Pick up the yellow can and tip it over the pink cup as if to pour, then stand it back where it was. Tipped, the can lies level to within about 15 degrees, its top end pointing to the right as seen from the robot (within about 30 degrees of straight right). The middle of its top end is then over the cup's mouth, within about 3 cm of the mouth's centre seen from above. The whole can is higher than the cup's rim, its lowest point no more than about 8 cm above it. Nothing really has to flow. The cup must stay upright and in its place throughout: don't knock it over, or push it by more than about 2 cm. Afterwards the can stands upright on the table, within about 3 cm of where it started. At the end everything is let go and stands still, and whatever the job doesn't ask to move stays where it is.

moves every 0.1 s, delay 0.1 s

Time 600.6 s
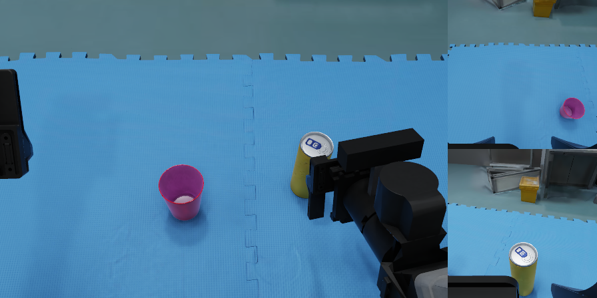C555 R539652342483535592598498519075 L436607327498565576600499504074

R501509494497500500500
R500505497
R500503498
R500502499
hold
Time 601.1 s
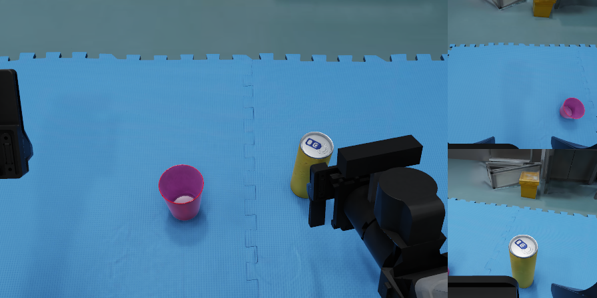C555 R539655340483538591598498519075 L436607327498565576600499504074

hold
hold
hold
hold
hold
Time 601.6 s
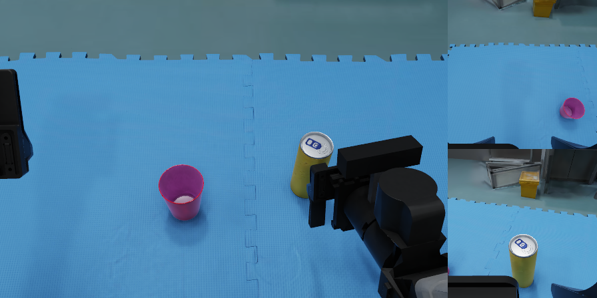C555 R540655340483538591598498519075 L436607327498565576600499504074

hold
hold
hold
hold
hold
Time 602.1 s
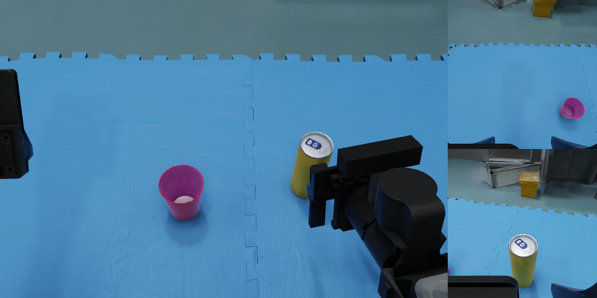C555 R540655340483538591598498519075 L436607327498565576600499504074

done
